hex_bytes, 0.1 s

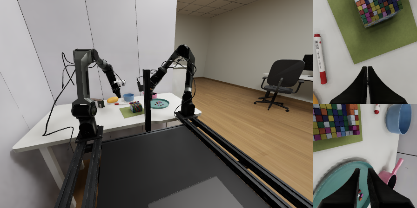R -89 324 935, -37 74 57, -26 -67 70, 12. L -299 312 892, 24 97 5, 15 1 -99, 0. Camera 442, 0 39 92, 100 0 0

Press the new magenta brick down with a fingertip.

7408037E084684086BE4D89B7CA84A7FE7FF864FFF
